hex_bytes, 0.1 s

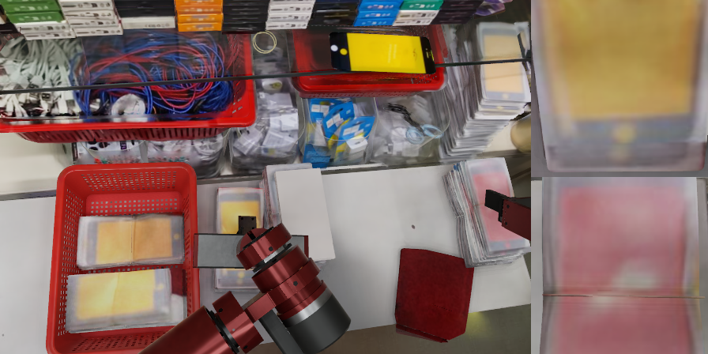R 504 653 196, -6 85 51, 99 0 12, 78. L 54 713 102, 0 99 11, 100 0 1, 78. Camera 781, 12 94 31, 99 -12 0

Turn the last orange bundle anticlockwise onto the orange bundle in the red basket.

8008008008008008000007D980E8427FE7E47F8000
